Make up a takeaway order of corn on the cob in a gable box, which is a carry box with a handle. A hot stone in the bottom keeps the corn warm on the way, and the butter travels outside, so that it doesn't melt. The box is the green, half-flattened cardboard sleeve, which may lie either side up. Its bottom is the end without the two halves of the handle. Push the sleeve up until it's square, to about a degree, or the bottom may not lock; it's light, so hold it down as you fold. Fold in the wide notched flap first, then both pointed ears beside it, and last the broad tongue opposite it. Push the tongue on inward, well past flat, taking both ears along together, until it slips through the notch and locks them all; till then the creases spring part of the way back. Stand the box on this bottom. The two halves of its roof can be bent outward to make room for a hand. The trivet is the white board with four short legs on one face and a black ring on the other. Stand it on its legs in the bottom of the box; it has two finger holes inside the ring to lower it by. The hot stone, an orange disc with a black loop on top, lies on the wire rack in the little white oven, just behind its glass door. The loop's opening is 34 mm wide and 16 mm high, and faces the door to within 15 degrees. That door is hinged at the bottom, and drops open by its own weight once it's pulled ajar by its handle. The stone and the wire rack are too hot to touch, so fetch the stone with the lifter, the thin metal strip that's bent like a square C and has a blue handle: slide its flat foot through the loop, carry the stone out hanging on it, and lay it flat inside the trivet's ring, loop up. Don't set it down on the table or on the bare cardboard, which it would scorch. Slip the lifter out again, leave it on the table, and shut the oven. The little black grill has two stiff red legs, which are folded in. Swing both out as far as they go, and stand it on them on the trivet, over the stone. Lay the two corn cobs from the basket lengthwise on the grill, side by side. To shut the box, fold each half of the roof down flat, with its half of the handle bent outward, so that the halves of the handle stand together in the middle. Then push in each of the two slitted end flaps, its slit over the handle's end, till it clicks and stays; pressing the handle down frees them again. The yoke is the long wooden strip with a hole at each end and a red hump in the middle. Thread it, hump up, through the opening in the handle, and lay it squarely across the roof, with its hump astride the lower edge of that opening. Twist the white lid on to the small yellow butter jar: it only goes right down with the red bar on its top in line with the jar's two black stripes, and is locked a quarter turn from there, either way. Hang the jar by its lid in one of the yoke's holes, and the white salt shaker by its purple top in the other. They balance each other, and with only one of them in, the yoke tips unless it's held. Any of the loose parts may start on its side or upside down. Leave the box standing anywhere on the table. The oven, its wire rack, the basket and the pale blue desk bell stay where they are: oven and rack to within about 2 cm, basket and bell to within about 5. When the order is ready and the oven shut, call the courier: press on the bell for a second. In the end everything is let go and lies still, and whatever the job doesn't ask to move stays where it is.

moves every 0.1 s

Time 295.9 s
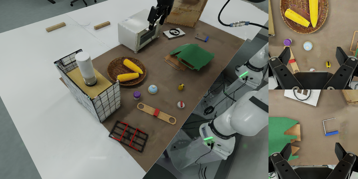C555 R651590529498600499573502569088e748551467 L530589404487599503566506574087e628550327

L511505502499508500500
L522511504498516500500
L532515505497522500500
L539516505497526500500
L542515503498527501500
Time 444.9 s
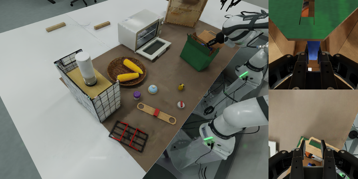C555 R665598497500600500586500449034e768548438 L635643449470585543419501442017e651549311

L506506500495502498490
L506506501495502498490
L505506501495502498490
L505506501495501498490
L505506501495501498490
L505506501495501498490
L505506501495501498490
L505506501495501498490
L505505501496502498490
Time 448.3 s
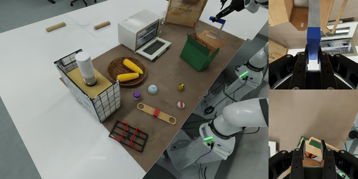C555 R665598497500600500586500449034e768548438 L623592446469585543422502438017e651550299

L453474476502493505490
L465482482501494505490
L463490481501494505490
L459495479501493505490
L452499476502492506490
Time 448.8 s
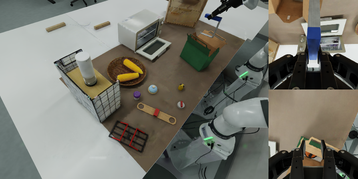C555 R665598497500600500586500449034e768548438 L610587440465584541426503433017e651550296

L460501478502494506490
L462509478502494506490
L463516478502495506490
L460522478503494506490
L466518482503495506490
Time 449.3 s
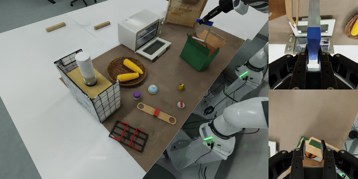C555 R665598497500600500586500449034e768548438 L598592433462584538431501428017e651551293

L467521481503495506490
L467522481504495507490
L463526479504495507490
L470521482504495506490
L470523481504495506490
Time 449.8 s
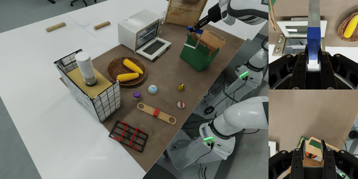C555 R665598497500600500586500449034e768548438 L587601428459583537434501425017e652552290

L470524481504495506490
L467528480504494506490
L473523483504495505490
L473524483504494505490
L472525482504494505490
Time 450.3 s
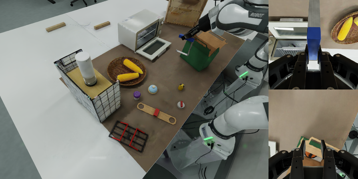C555 R665598497500600500586500449034e768548438 L577611422456582536437500422017e653552290

L469529481505493506490
L475523484504494505490
L475525485504494505490
L473526485504495505490
L469531484504494505490
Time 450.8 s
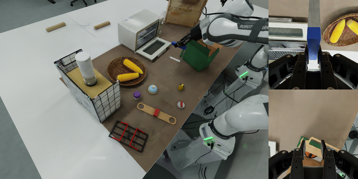C555 R665598497500600500586500449034e768548438 L568621416452581534441499419017e654552291

L475526488504495504490
L475528488504495503490
L474529488504495504490
L470532486504494504490
L476527489504495503490
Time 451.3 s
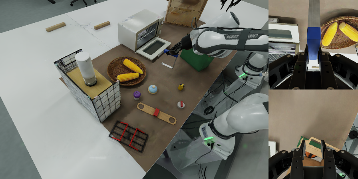C555 R665598497500600500586500449034e768548438 L557631410448579533446500416017e653551296

L476528489504496503490
L476529489504496503490
L473533487504495503490
L479528490504496502490
L484529493503497502490
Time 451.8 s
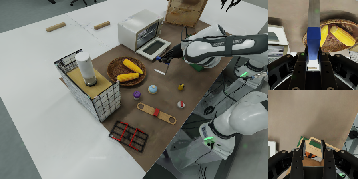C555 R665598497500600500586500449034e768548438 L548640405445577531450500413017e650549302

L490528497503498502490
L495523500503499502490
L500522502503499501490
L502521503503500500490
L504519503503500500490
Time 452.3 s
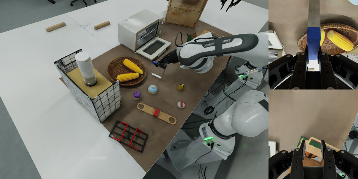C555 R665598497500600500586500449034e768548438 L544649403443577530452499412017e647548310

L504518504504500500490
L505516504504500500490
L505511505503500500490
L505510506503500500490
L505509506503501500490
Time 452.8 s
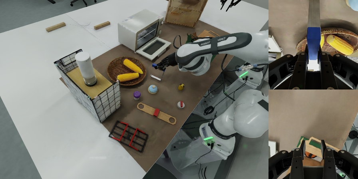C555 R665598497500600500586500449034e768548438 L544653402442576530453499412017e645548314

L505510506503501500490
L505512506503501499490
L505510506503501499490
L506507506504501499490
L506505506504501499490
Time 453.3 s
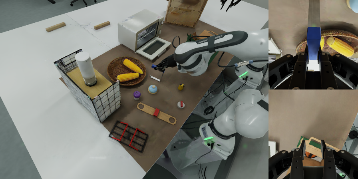C555 R665598497500600500586500449034e768548438 L543656402442576530453498412017e643548316

L507503506503501499490
L507503505503501499490
L507503505503501499490
L508503505503501499490
L508503505503501499490
L507503505503501499490
L507503505503501499490
L507503505503501499490
L507503505503501499490
L507503505503501499490
L506503503
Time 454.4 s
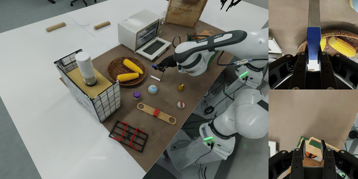C555 R665598497500600500586500449034e768548438 L544656403442576531452500412017e643548316

L504503502
L503502500
L502501500
L502501500
L502501500
L502501500
L502501500
L502501500
L502501500
L502501500
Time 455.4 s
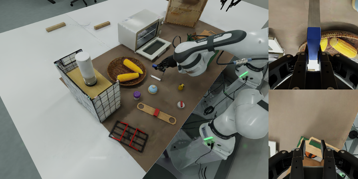C555 R665598497500600500586500449034e768548438 L545656404443575532452501412017e643548317

hold
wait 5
L501501499500500499532
L501501499500500499532
L501501499500500499532
L500501499500500500523
